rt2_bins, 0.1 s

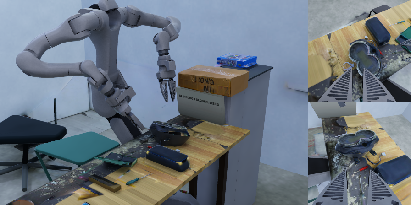R 244 -167 130, 43 39 -82, 76 -64 9, 62. L 341 42 216, 24 -27 -93, -73 -68 1, 28. Camera 882 -1666 849, -33 88 -34, 94 35 0

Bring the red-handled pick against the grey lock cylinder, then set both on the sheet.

0 128 130 127 128 129 129 134 126 125 124 131 131 130 197
